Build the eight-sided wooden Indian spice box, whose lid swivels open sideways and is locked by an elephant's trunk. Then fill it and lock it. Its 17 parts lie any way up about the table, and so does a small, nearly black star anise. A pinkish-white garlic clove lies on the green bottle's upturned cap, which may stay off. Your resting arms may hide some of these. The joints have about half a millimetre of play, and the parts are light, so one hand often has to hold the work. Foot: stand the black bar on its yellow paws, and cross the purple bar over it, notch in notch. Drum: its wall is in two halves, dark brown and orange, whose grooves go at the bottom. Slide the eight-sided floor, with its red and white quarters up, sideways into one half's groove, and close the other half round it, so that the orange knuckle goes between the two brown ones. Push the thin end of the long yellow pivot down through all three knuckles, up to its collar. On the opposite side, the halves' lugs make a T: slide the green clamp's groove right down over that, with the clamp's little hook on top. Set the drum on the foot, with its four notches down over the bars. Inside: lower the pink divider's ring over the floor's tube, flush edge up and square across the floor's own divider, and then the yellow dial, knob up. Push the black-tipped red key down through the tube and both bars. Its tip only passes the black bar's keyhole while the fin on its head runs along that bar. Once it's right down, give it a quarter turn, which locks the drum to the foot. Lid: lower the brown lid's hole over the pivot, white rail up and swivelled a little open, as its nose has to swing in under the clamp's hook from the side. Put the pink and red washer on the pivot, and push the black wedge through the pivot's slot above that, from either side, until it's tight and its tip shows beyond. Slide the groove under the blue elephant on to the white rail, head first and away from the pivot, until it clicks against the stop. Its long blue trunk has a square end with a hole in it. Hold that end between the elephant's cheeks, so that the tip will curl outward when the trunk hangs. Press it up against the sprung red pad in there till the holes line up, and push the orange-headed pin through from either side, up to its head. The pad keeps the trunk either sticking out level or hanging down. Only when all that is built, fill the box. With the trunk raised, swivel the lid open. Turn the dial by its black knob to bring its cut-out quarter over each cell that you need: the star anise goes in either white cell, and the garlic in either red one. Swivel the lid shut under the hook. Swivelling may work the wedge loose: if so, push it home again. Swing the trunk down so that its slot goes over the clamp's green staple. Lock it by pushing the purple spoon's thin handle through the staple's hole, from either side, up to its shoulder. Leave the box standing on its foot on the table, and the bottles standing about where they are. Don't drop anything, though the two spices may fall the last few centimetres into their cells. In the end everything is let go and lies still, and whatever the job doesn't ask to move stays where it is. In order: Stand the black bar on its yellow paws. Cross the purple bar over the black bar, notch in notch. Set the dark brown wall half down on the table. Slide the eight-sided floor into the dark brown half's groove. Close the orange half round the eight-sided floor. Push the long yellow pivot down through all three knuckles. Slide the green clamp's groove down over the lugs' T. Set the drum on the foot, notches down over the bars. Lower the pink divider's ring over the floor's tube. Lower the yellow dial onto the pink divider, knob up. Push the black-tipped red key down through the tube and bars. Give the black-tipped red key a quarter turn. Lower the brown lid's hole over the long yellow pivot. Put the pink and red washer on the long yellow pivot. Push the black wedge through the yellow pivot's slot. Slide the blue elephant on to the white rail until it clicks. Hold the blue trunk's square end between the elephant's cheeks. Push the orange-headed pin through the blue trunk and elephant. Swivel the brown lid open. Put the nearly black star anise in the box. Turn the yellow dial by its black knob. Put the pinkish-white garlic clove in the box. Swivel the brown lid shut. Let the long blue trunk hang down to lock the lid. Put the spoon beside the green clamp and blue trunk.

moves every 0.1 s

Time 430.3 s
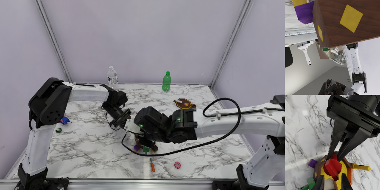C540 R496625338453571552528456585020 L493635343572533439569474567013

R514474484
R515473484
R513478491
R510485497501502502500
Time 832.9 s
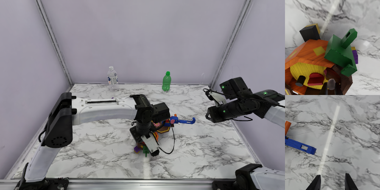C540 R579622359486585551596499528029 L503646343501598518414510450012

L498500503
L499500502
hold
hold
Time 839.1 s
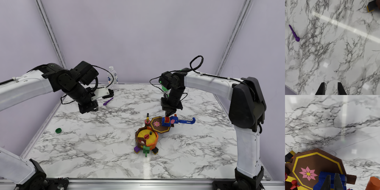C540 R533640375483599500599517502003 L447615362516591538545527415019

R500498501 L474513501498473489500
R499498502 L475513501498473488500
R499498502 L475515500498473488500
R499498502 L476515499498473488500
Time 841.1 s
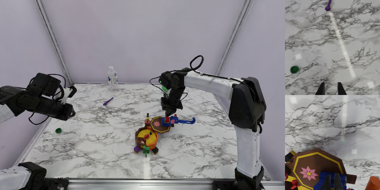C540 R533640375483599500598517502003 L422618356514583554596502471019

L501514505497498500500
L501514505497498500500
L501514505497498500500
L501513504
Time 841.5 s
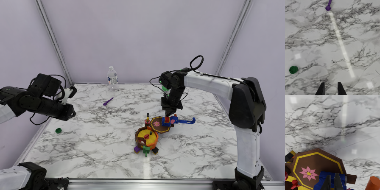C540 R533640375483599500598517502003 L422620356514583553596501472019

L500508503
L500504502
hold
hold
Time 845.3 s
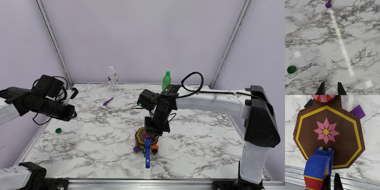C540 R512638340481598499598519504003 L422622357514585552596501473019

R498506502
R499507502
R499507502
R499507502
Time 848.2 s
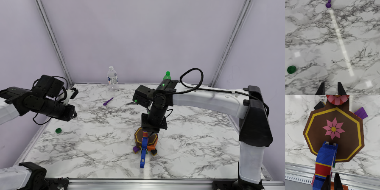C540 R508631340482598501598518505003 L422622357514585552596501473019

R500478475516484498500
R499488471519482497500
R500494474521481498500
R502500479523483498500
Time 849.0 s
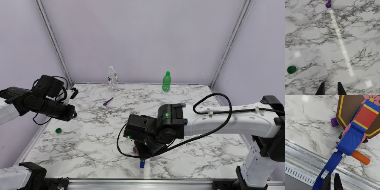C540 R503630318479595524589509544003 L422622357514585552596501473019

R501495502515493503500
R501498508512496503500
R502502511509498502500
R503505511508498501500
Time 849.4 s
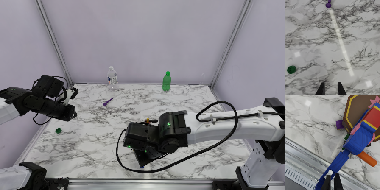C540 R502631317475592529587508549003 L422622357514585552596501473019

R503505510507498501500
R503506510507498501500
R503507510507498500500
R503506509507499500500
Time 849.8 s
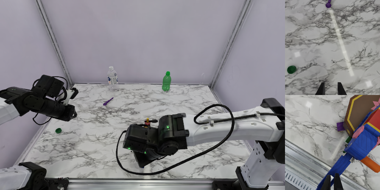C540 R501633317474591531586508551003 L422622357514585552596501473019

R504504509506499500500
R505504508506500500500
R507504507505499499500
R507503507505500499500
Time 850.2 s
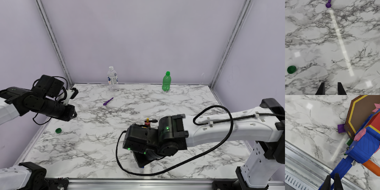C540 R500634318473591532586508551003 L422622357514585552596501473019

R507502507505499499500
R507501507505500499500
R507500506504500499500
R503496504
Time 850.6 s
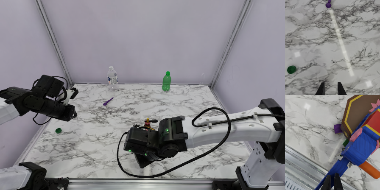C540 R502635319474590535586505551003 L422622357514585552596501473019

R501494503
R500496502
hold
hold
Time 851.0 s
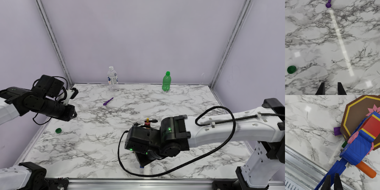C540 R502634320473589536585505552003 L422622357514585552596501473019

R501502499
R501502499
R501502499
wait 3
R501507498505500499500
R502513496511500498500
R501518497516500498500
R498518499520500499500
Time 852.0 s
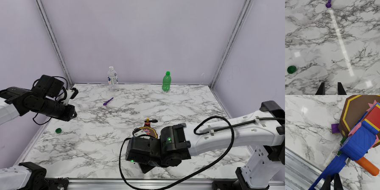C540 R504638317475587543584498554003 L422622357514585552596501473019

R496517506522502500500
R496519511523503500500
R497521515523504499500
R498521518523504499500
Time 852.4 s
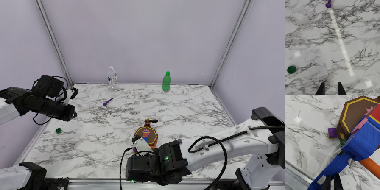C540 R504643318475577559583486553003 L422622357514585552596501473019

R497513515518503500500
R497509515518503500500
R497506514517502500500
R498508514517502499500
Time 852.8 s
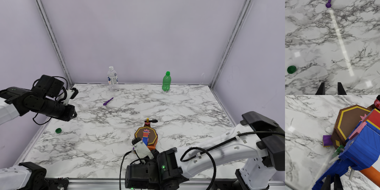C540 R503646322476567570585479549003 L422622357514585552596501473019

R500509512514501497500
R500507511513501497500
R500505510512500498500
R500505510512501498500
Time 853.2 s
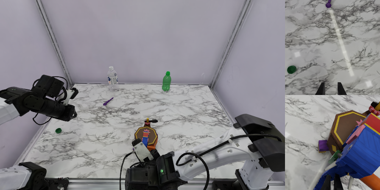C540 R503647324477560576585474546003 L422622357514585552596501473019

R501506511512501497500
R500505509510501497500
R501505506508501497500
R501504505506500497500
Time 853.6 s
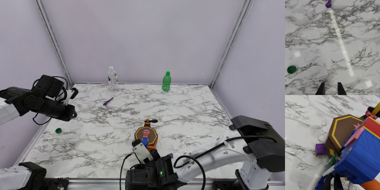C540 R503647326477555580585471544003 L422622357514585552596501473019

R501504504504500497500
R501505503504500497500
R501505503503501497500
R501505502503501498500
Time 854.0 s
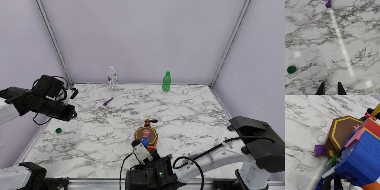C540 R503648327478554581584469544003 L422622357514585552596501473019

R501503501
hold
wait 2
R501496493498500500500
R501492487495500500500
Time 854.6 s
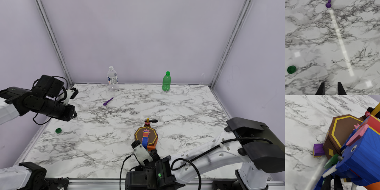C540 R504649326478553582584467543003 L422622357514585552596501473019

R500481481495500501500
R497468478495500502500
R493449481495501503500
R492433486495501504500
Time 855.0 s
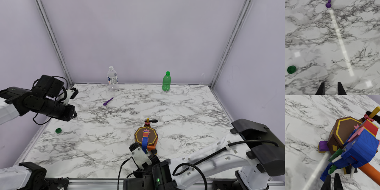C540 R502642321478554581583467545003 L422622357514585552596501473019

R497421495495502503500
R503417500495502502500
R514426512490506500500
R522436522484508498500
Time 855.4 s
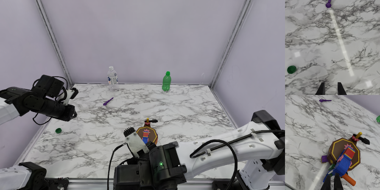C540 R498619321477555580585472543003 L422622357514585552596501473019

R527463533478512497540
R528485536474513498540
R525507531471512499540
R519518526470511502534
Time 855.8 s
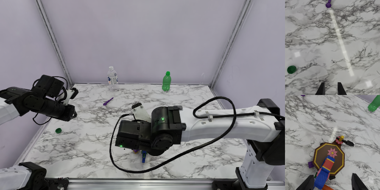C540 R505613336491568572591476533055 L422622357514585552596501473019

R512521523469511505528
R507524522470511507512
R504525522470511509500
R504526521470510511500
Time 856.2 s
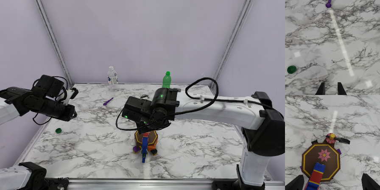C540 R511620348499583556596486523075 L422622357514585552596501473019

R503523521471510513500
R501518521472510515500
R494511511479506514500
R491508509481505515500
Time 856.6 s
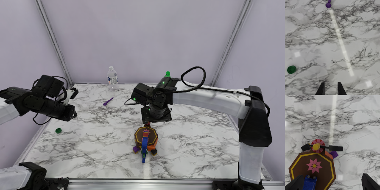C540 R516627358500592539599495510075 L422622357514585552596501473019

R491505506483504515500
R491503508484504515500
R492501509486503514500
R490501507489502513500
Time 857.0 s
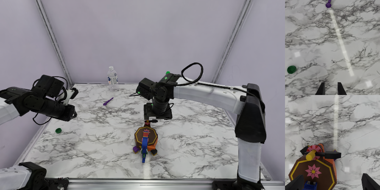C540 R518630362496596529600503504075 L422622357514585552596501473019

R488501502490500512500
R487501501492500511500
R488503501492500510500
R490504502492500509500
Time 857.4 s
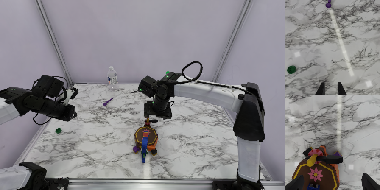C540 R517631364492596525600508501075 L422622357514585552596501473019

R491504502492500509500
R492504502492500509500
R491502500493500508500
R491501498494499507500
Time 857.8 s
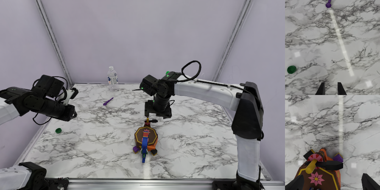C540 R517632366490597523599510499075 L422622357514585552596501473019

R491501495494498507500
R491500495495498507500
R491499495495498506500
R492499495495498506500
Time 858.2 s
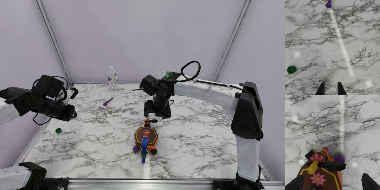C540 R516633365488597522599512499075 L422622357514585552596501473019

R494499495495499505500
R495499496496499504500
R496499497498499503500
R497499498
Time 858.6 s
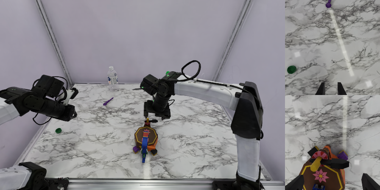C540 R515633365485597518599515500075 L422622357514585552596501473019

R499499499
hold
hold
hold
hold
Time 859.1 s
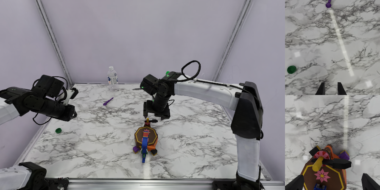C540 R515633364484597518599516500075 L422622357514585552596501473019

hold
R501498500
R500497501
R500497501
R499502502
R499507504
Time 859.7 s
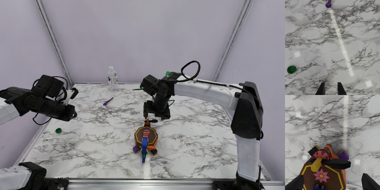C540 R515634364484597518599516500075 L422622357514585552596501473019

R498509504501499500500
R499511504
R498510505
R498510505
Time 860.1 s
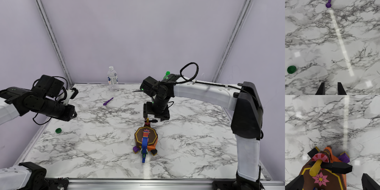C540 R514635365484597518599516501075 L422622357514585552596501473019

R498511505
R499514505
R499515504
R500513504
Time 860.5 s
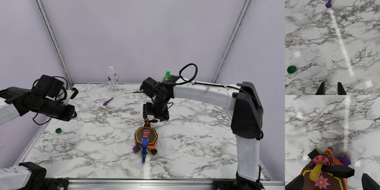C540 R514637365483597519598517502075 L422622357514585552596501473019

R500511504
R501510503
R501511503
R501510503
R501510503
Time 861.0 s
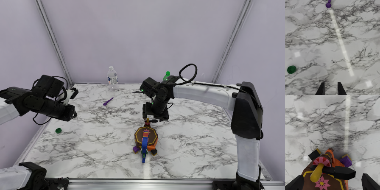C540 R514637366482597519598518502075 L422622357514585552596501473019

R501510502
R501508502
R501504501
hold
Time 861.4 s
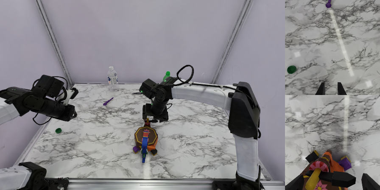C540 R514639366484597518599516501075 L422622357514585552596501473019

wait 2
R500500500500500500495
R500499500500500500495
R500499500500500500494
R500499500500500500494
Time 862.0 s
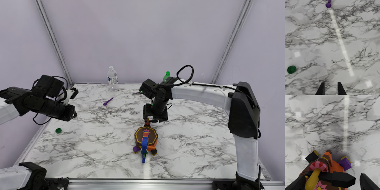C540 R514639366484597518599516501068 L422622357514585552596501473019

R500499500500500500494
R500499500500500500494
R500499500500500500494
R500499500500500500494
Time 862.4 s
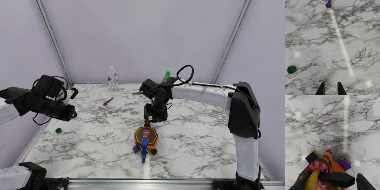C540 R514639366484597518599516501061 L422622357514585552596501473019

R500499500500500500494
R500499499500500500495
hold
R500499500500500500507
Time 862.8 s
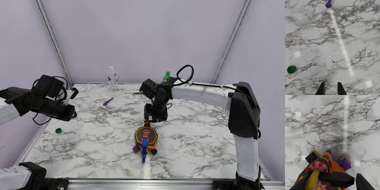C540 R514639366484597518599516501059 L422622357514585552596501473019

hold
hold
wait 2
R500499500500500500520
R500499499500500500520
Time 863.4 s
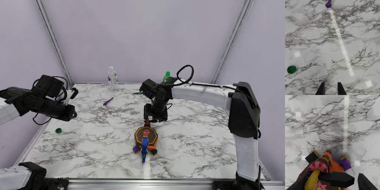C540 R514639366484597518599516501071 L422622357514585552596501473019

R500499500500500500514
hold
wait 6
L505501514501502499507
L511503528502504499507
